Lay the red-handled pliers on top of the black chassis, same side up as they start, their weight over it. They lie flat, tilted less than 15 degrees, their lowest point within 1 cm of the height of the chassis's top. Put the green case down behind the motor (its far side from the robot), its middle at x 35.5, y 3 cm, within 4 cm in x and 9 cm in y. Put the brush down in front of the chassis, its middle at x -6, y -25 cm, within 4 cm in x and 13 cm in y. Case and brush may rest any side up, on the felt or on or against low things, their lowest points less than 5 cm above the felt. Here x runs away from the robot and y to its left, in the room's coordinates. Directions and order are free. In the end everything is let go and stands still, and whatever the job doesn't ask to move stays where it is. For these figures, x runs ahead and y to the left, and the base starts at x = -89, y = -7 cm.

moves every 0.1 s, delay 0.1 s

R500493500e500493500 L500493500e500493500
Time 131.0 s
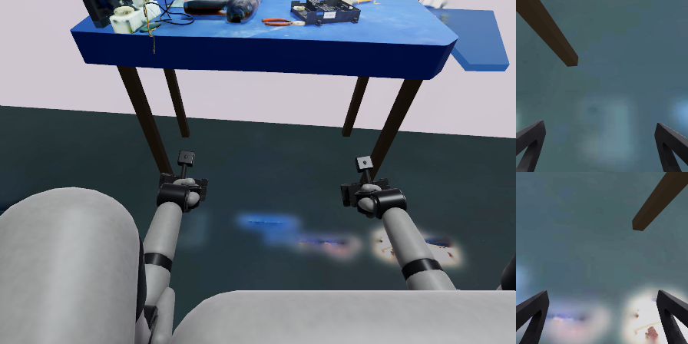C547 R583659382512568572598480503089e575602267 L443655384484567573598522501090e456601268

R503488498e500486499 L500484500e500486500
R503483498e500480499 L500478501e500480500
R501480498e500478500 L500477500e500478500
R501480498e501478500 L500476500e500478500
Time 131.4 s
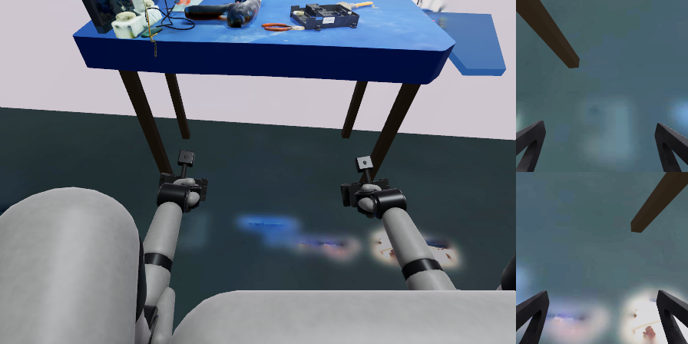C547 R583659383512568572598480504089e575603267 L443655384484567573598521502090e456602268

R501480499e501478500 L500476500e500478500
R502479499e500478500 L500477501e500478500
R502480498e500478499 L500477501e500478500
R502480498e500478499 L500476500e500478500
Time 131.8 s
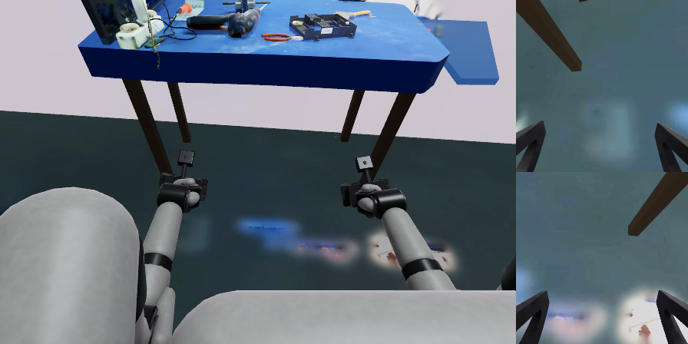C547 R584662383511568572598480504089e576605268 L443658385484567573598521502090e457604268

R502479499e500478500 L500476500e499478500
R501479499e500478500 L499477500e499478500
R501479499e500478500 L499477500e499478500
R501479499e500478500 L500477500e500478500
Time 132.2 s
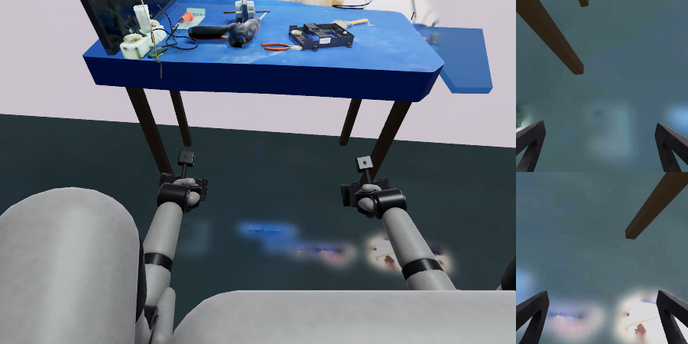C547 R580663381512568572598480502089e571607266 L439660384485567573598521501090e452606268

R502479499e500478500 L500476500e500477500
R502479499e500478500 L499476500e499477500
R501479499e501478500 L499476500e499478500
R501480499e501478500 L500477500e499478500
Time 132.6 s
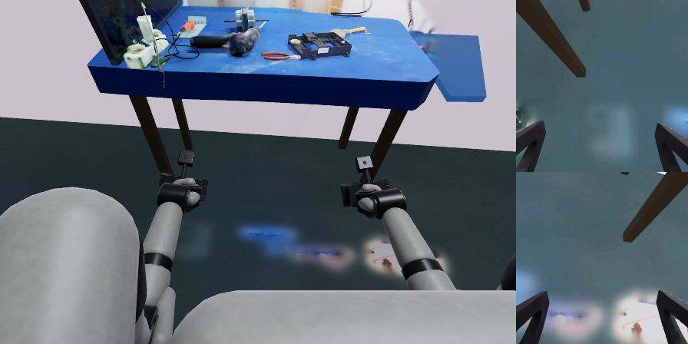C547 R591660384511568572598480504089e584603269 L451656384483567573598521503090e465602268

R502480499e500478499 L500477500e500478500
R502480498e500478499 L499477500e500477500
R501480498e500478499 L499477500e499477500
R502480498e500478499 L499476500e499477500
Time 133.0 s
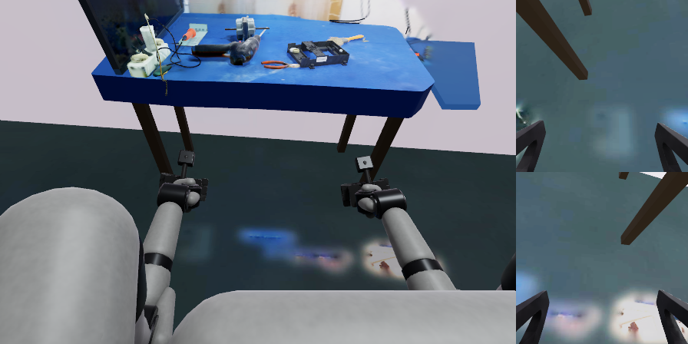C547 R583659382512568572598480504089e575603267 L443655384484567573598521502090e456602267

R502480498e500478500 L500476500e500478500
R501480499e501478500 L500477500e500478500
R501479499e501478500 L499477500e499478500
R502479499e500478500 L499477500e499478500
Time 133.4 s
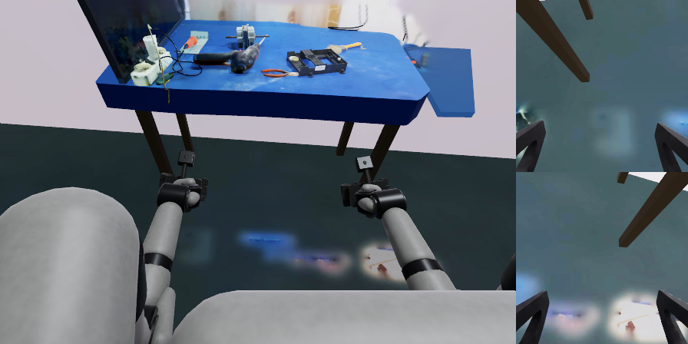C547 R579660380512568572598480502089e570604265 L439657383485567573598521501090e451603267

R502480498e500478499 L499477500e499477500
R501480498e500478499 L500477500e500477500
R501479499e500478500 L500476500e500478500
R502479499e500478500 L500476500e499478500
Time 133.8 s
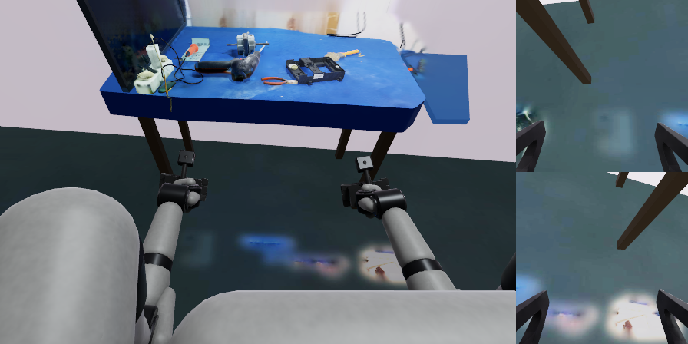C546 R584658385512568572598480503089e575602269 L443654387484567573598521501090e457601270

R502479499e501478500 L499477500e499478500
R501480498e501478499 L499477500e499477500
R502480498e500478499 L500477500e500477500
R502479499e500478500 L500476500e500477500
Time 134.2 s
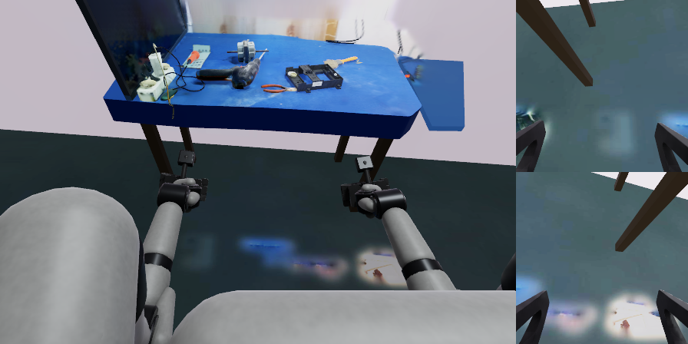C548 R584665380511568572598480504089e576609265 L443661381484567573598521502090e457608265

R501479499e500478500 L500476500e500478500
R501480498e500478499 L499477500e499478500
R502480498e500478499 L499477500e499478500
R502479499e501478500 L499477500e499478500
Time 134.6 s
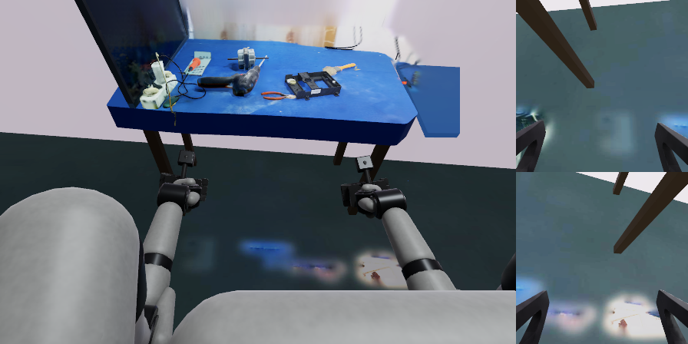C547 R583661380512568572598480503089e575605265 L442657382484567573598521502090e456604266

R501479499e500478500 L500477500e500478500
R501479499e500478500 L500476500e500478500
R501479499e500477500 L500476500e499477500
R502479499e500477500 L499476500e499477500
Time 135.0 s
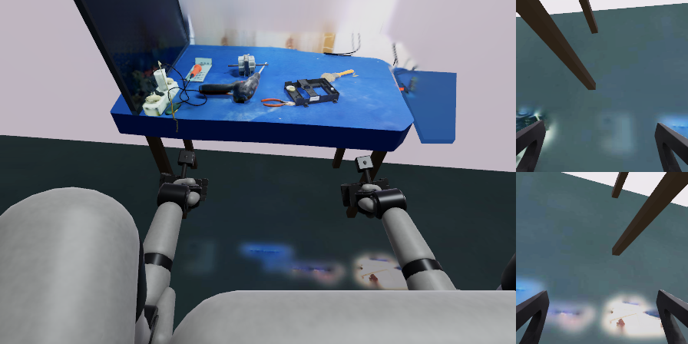C547 R582661387512568572598480503089e574605271 L442658388484567573598521502090e455604272

R502479499e500478500 L499477500e499478500
R501480498e500478500 L500477500e500478500
R501480498e501478499 L500477500e500478500
R502480499e501478500 L499476500e499478500
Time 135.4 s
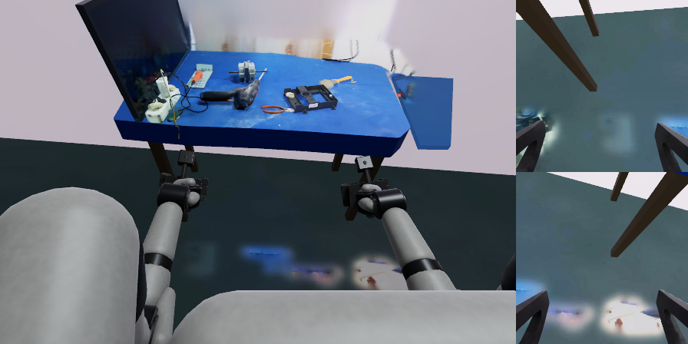C547 R585657381512568572598480503089e576601266 L444654383485567573598521501090e457600267

R502479499e500478500 L499476500e499478500
R502480498e500478499 L499477500e499478500
R501480498e500478499 L500477500e500477500
R501479499e500478500 L500476500e500477500
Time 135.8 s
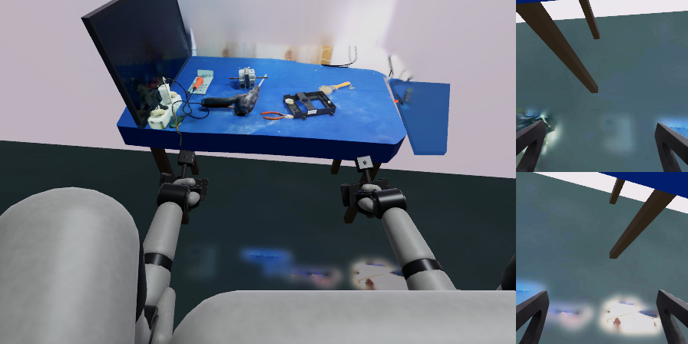C546 R582657384512568572598480502089e573601268 L441653386485567573598521501090e454600270

R502479499e500478500 L500476500e499478500
R502479499e500478500 L499477500e499478500
R501480499e501478500 L499477500e499478500
R501480499e501478500 L500477500e500478500
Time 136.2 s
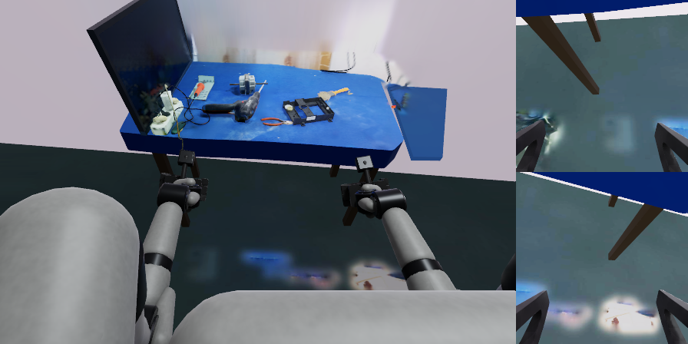C547 R583663383512568572598480502089e574607268 L443659387485567573598521501090e455606270

R502480498e500478499 L500477500e500477500
R502480498e500478499 L499477500e499477500
R502480498e500478499 L499476500e499477500
R502480498e500478500 L500476500e500478500
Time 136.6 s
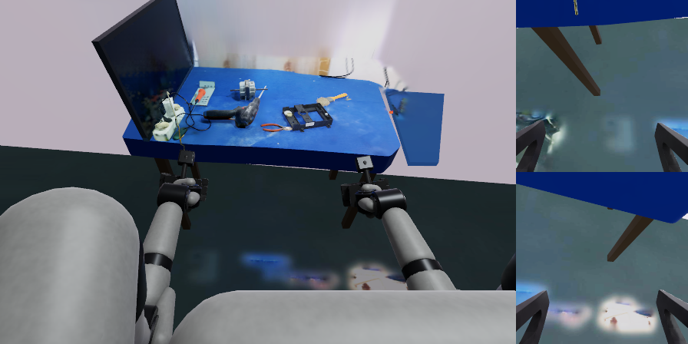C546 R579660383512568572598480503089e570604268 L439656386485567573598521501090e451603270

R501487499e500485500 L500484500e500485500
R501493499e501492500 L499491500e499492500
R501499498e501497499 L499495500e499497500
R502501498e500499499 L499497500e499498500
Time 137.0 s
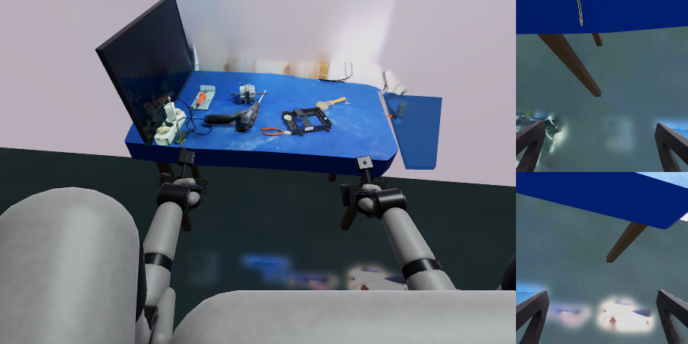C547 R584662382512568572598480503089e576606267 L444658385484567573598521501090e456605268

R502501499e500499500 L500498500e500499500
L500498500
L499498500
L499498500
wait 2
R495499495498496498500 L504498491498504501500
R489497491496492497500 L508497482495507503500
R483492488496487495500 L514498471492511504500
R480489488496485494500 L518500465491514503500
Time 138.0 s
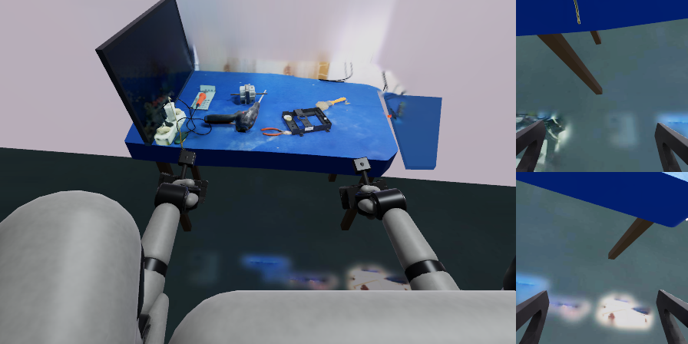C547 R580662380507571570596477513089e579605265 L446657379488570571596525492090e452605264

R487493490497489495500 L512500474493510502500
R487494490496489495495 L511501473492510503500
R483492488495486494495 L517498469491513503500
R485491492497489496500 L514498475494510502500
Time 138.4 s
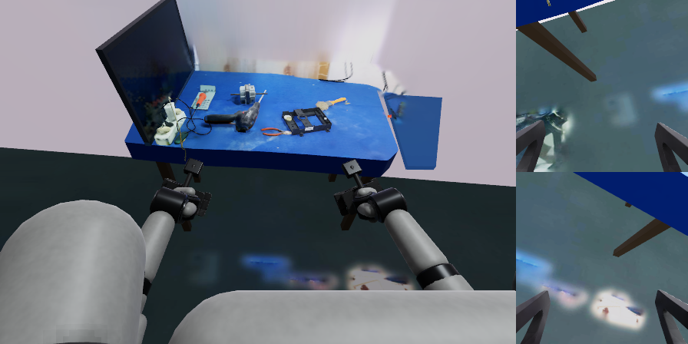C547 R572662373500576565591473532084e585603263 L451655368495576565592528474090e444603257

R488489493498489495500 L511500473493509503494
R482488491497486494500 L516499467491512503494
R484489493497488496500 L515499474493510502500
R488489493497489495500 L512500474493510503500
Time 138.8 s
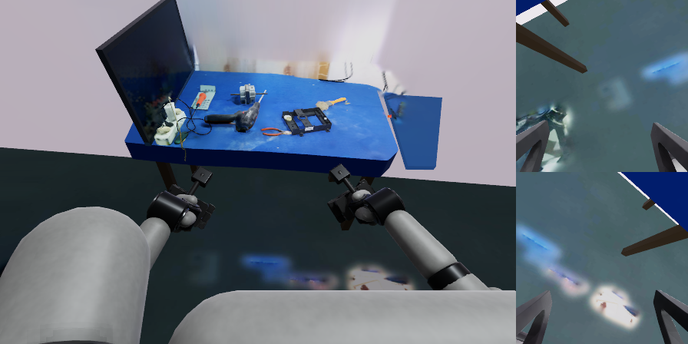C547 R566660369494580560583471548084e591600263 L455654358499581559587530460083e436599252

R484488490496486494500 L516498468491512503500
R483489493498489496500 L513498474493510502500
R487489494498489495494 L511499474493510503500
R483489490496486494494 L515498467491512503500
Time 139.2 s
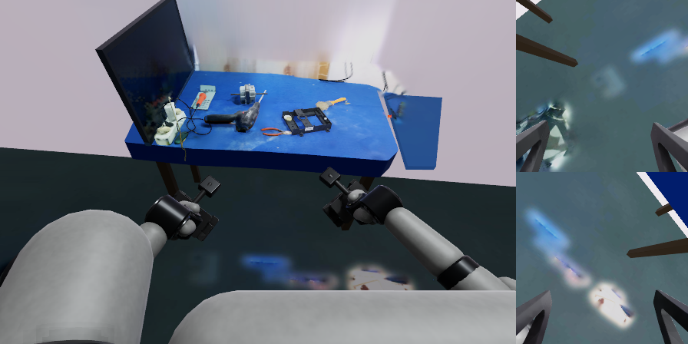C547 R561659365491583554572468561082e596595265 L460654348503586551579529446083e430594250

R484489493497489496500 L514498473493510502500
R488487495498490496500 L510497475493510503495
R483489490497486495500 L514498468491512504495
R483490492497488496500 L512496475493510503500
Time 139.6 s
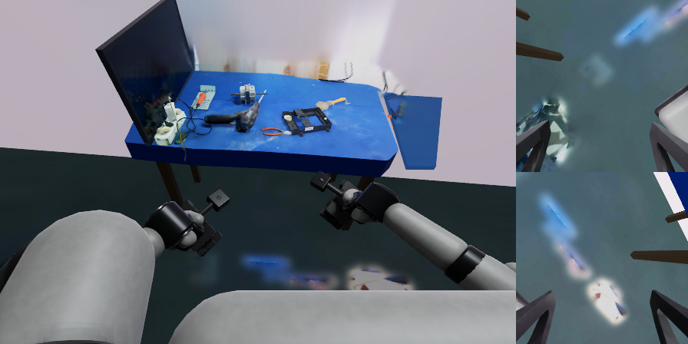C547 R554657360486588546558469576078e599590268 L467654336507592539568524430078e424587250

R486488495498489495500 L508494478494509504500
R483488492497487494500 L510494472493512505500e485471513
R485490492497489496500 L511495476494510503500e487473513
R486488494498489496494 L506492481495509504500
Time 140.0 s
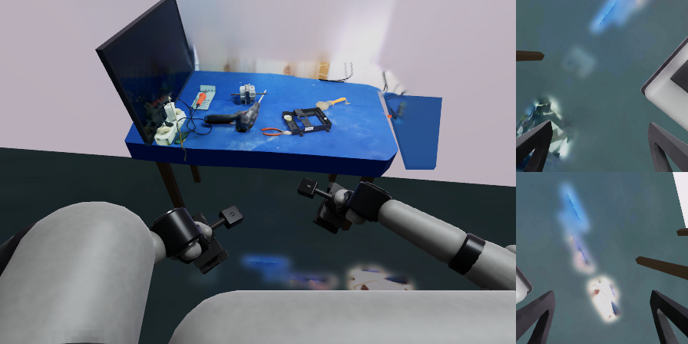C547 R547656355485591539543471585078e601584273 L471653324508596528556519419078e420579253

R483488491497486495494 L510491477494511504500
R484490493497489497500 L511494478495510503500
R486489495498489496500 L508494479495509504494e497478515
R482490491496486495500 L510492474493512505494e498474519
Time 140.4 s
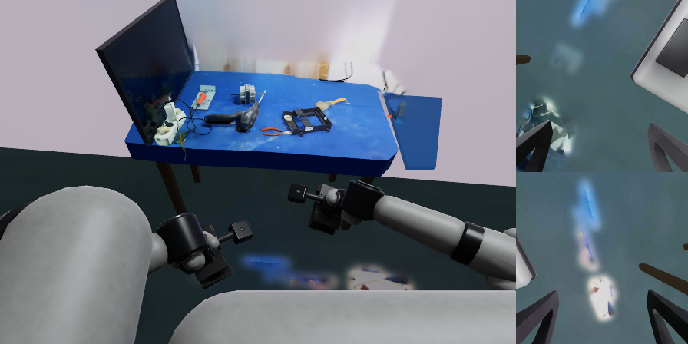C547 R542653352485593532527473592073e602579278 L477651315508598520543515411075e418572258

R485492492497489496500 L507493482495509504500
R487491496498490495500 L504494485496509505500
R484492491496487494500 L509495476494511505500
R484493492497489496500 L512495478494509502500e504484517
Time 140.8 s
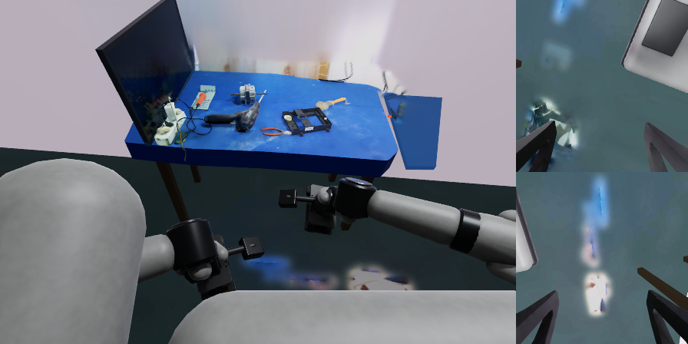C547 R535652345486597522508479597073e600573283 L481650303504600508527507404072e418565264

R487491496498489496495 L509494483495509503500e506483520
R484492491496487495495 L511492481495512504500
R485493492497489496500 L513493482496510502500
R482491495497488496500 L505496496499504502500
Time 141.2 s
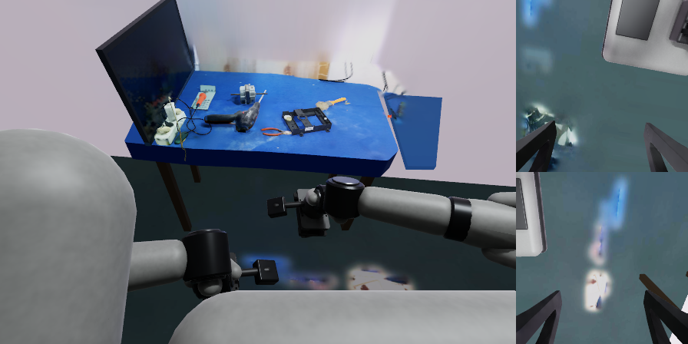C547 R529649342488598515492484598068e598568288 L486648293502600499514499401072e420561270

R481492490495485494500 L499498504
R484493493497489496500 Le502492507
R484492497499490497495 Le502490508
R488494494498489496495 L501498502
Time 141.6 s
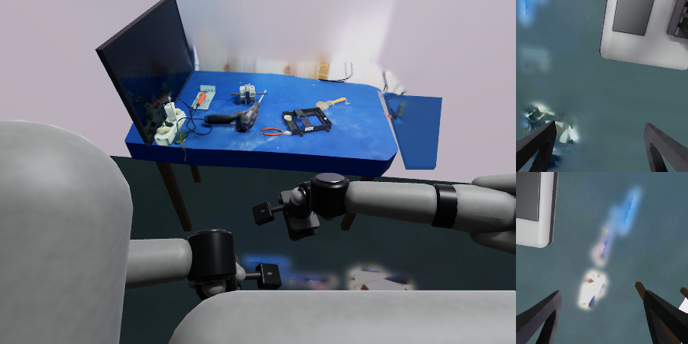C547 R523647338493599508476490597066e593564293 L484648294499600499514499401072e421560272

R488495491497489496500 L503498503
R489494497499493498500 L502499501
R493496499499495498500
R494498496498495497500 Le502489507
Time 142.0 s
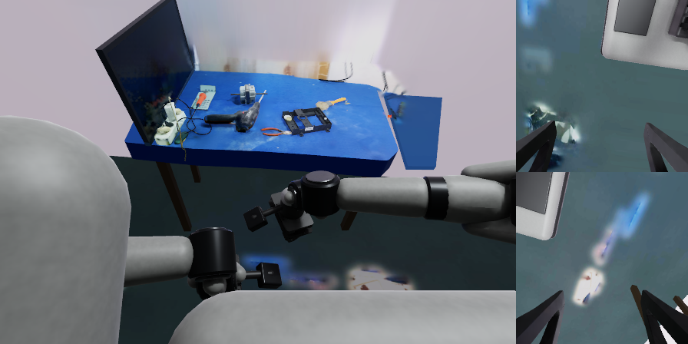C547 R519646335496600504466495594063e591562295 L485648295500600500513500401072e421559273

R493497496498494498500 Le502487508
R492495497499494498500 L498498503
R495496498499495498500 L499499502
R494497497499495498500
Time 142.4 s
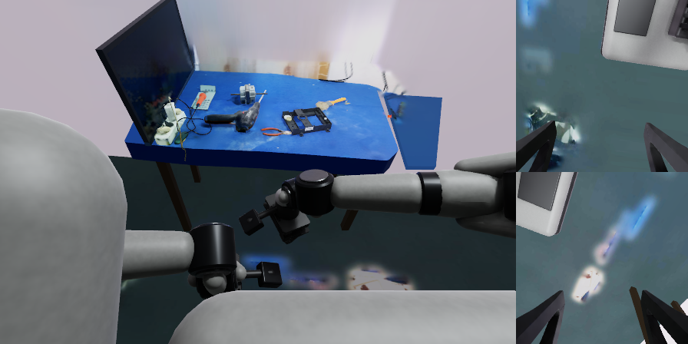C547 R517646333498600501459499591063e588561297 L485648295500600500513500401072e422557275

R494497497499495498500
R496498498500496498500 Le502490506
R498498501 Le502491505
L500498502
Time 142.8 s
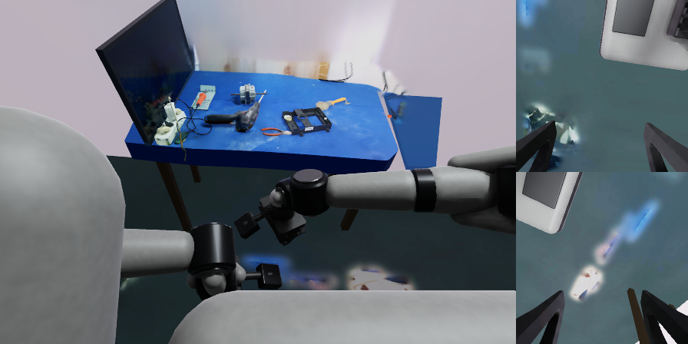C547 R515645332500600500455500589063e587560298 L485648294500600499513499401072e422556275

L500498502
hold
hold
hold
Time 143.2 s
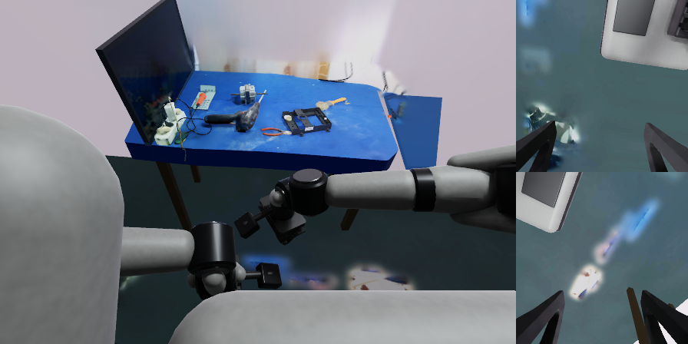C547 R515645333500600500455500589063e587560298 L485648295500600500513500401072e422555276

hold
B505500499
B510500498
B515500497
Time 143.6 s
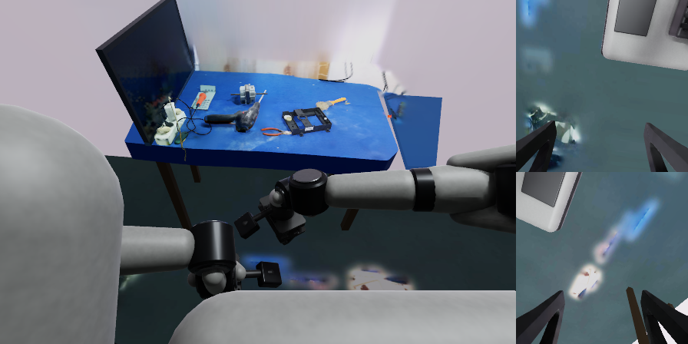C547 R515645333500600500455500589063e587560299 L485648295500600500513500401072e423555277

B518500497
B519499497
B519499497
B519499497
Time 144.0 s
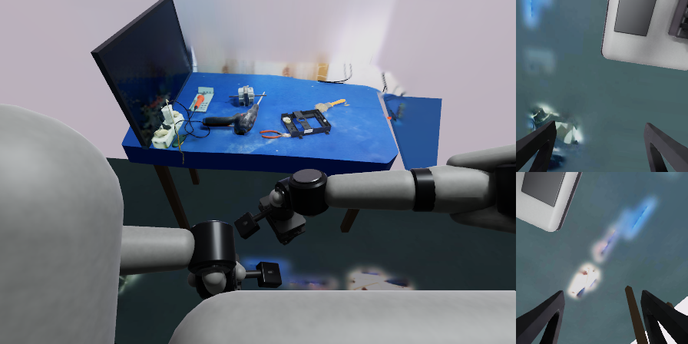C546 R513645335500600500454500589063e585559301 L483647298500600500513500401072e421555279

B519499497
B519499497
B519499497
B519499497
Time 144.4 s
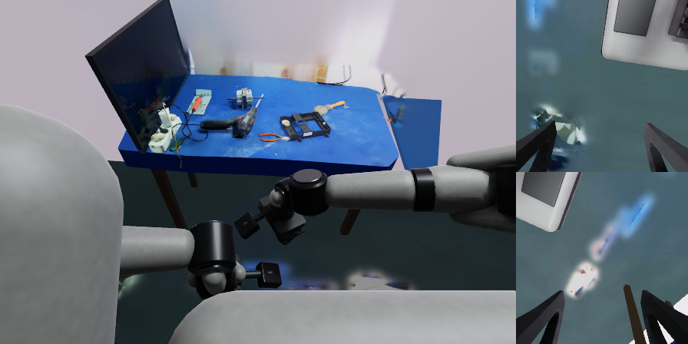C547 R513643334500600500455500589063e584558299 L482646296500600500512500401072e419553278

B519499497
B519498496
B519498497
B519498497
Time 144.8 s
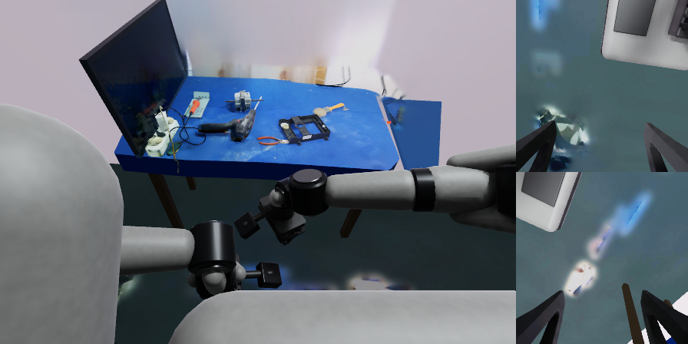C547 R513642329500600500455500589063e584556294 L483645291500600500512500401072e420552273

B519498497
B519499497
B519499497
B519499497
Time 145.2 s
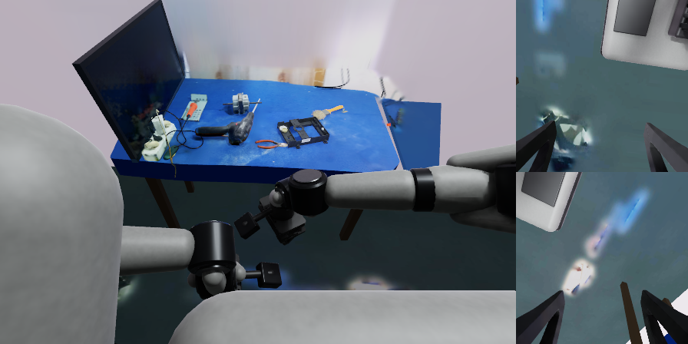C547 R514643333500600500455500589063e586558298 L484646296500600500512500401072e421553278

B519498497
B519498497
B519498496
B519499496
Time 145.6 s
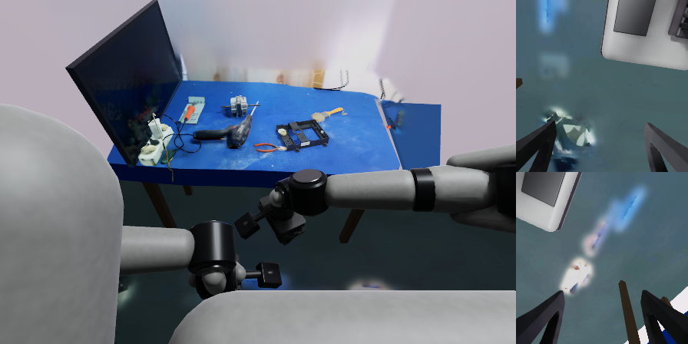C547 R513642331500600500455500589063e584556296 L482645293500600500513500401072e420552274

B519499497
B519499497
B519498497
B519498497
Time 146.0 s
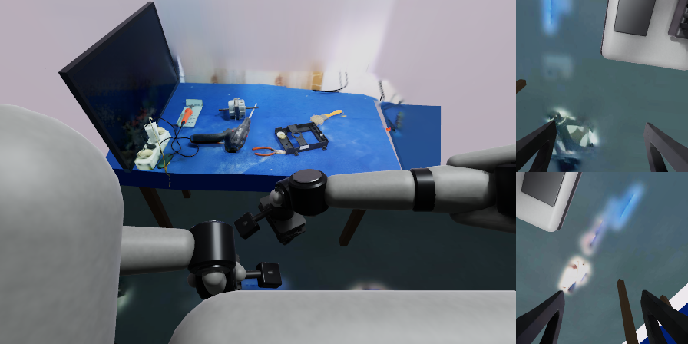C547 R512644333500600500455500589063e584558298 L482647295500600500513500401072e420554276

B519498497
B519498497
B519499497
B519499497
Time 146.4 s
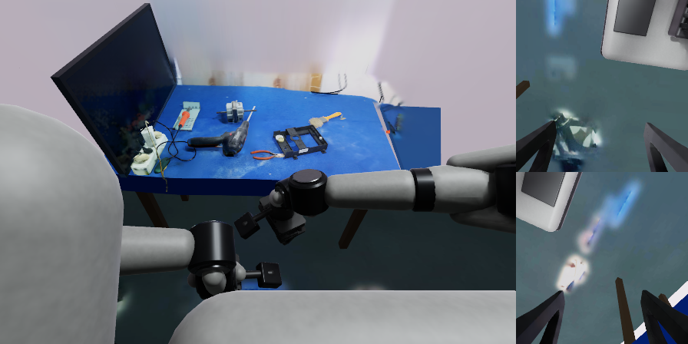C547 R516647333500600500454500589063e587561299 L486650295500600500513500401072e423557276

B519499497
B519498497
B519498497
B518498497
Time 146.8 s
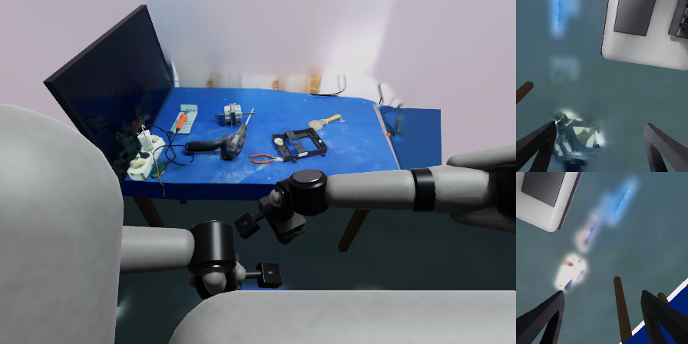C546 R514645334500600500456500590063e586560299 L484648296500600500512500401072e421555278

B519499496
B518499496
B519499497
B519498497
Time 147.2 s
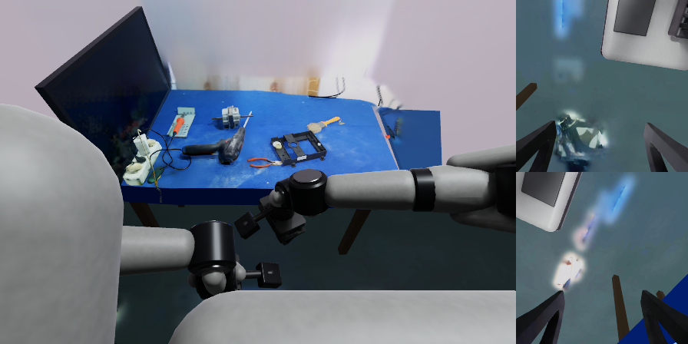C547 R514642334500600500454500589063e586556300 L484645296500600500514500401072e422552277

B519498497
B519498497
B519498497
B519499497
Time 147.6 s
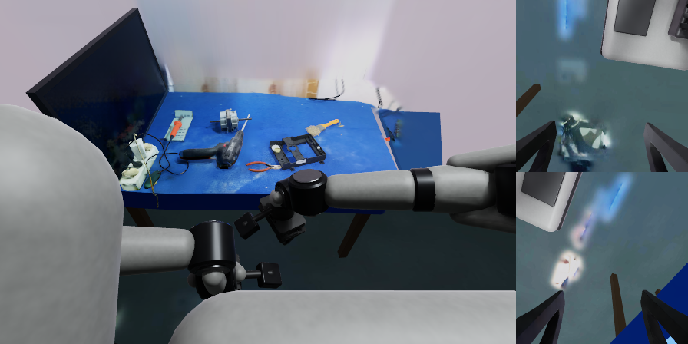C546 R507642336500600500455500589063e578557301 L476645298500600500513500401072e414552279

B519499497
B519499497
B519498496
B519498496
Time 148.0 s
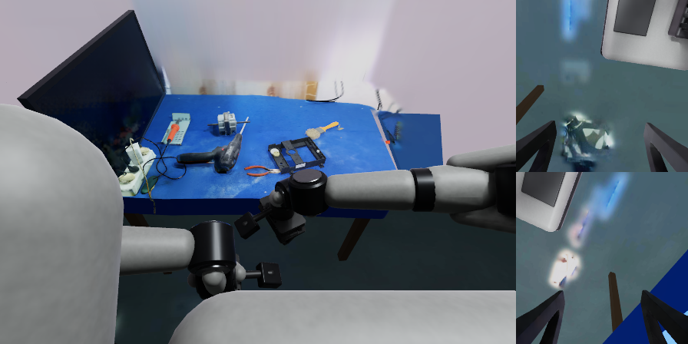C545 R515642336500600500453500588063e587556303 L485645298500600500514500401072e423552278

B519498497
B519499497
B519499497
B519499497
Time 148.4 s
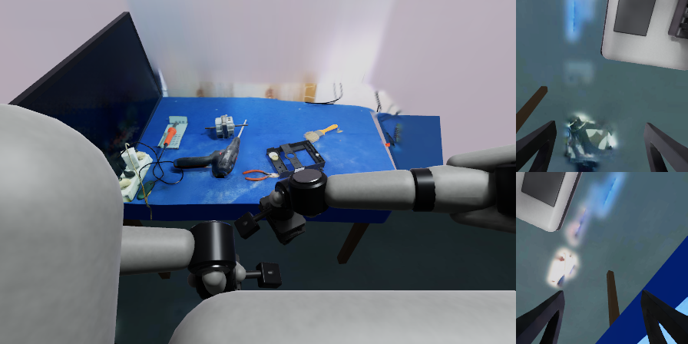C547 R512644336500600500456500590063e584559301 L482647299500600500512500401072e419554281

B519498497
B519498497
B519498497
B519499497
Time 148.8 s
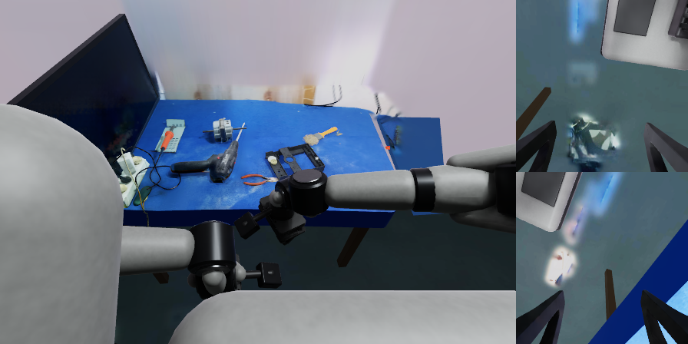C546 R513644335500600500455500589063e585558301 L483647297500600500513500401072e420554278

B519499497
B519499497
B519498496
B519498497
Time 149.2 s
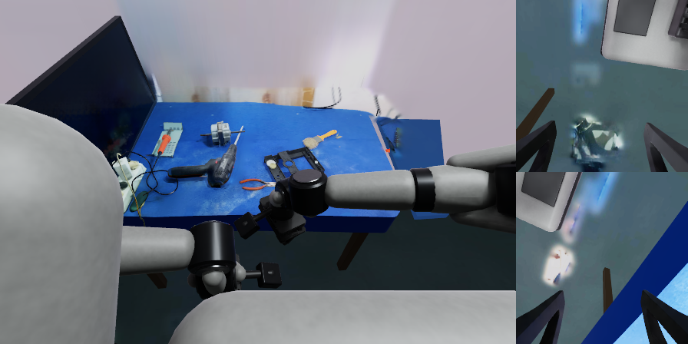C546 R515644333500600500455500589063e587558299 L485647296500600500513500401072e423554277

B519498497
B519499497
B519499497
B519499497
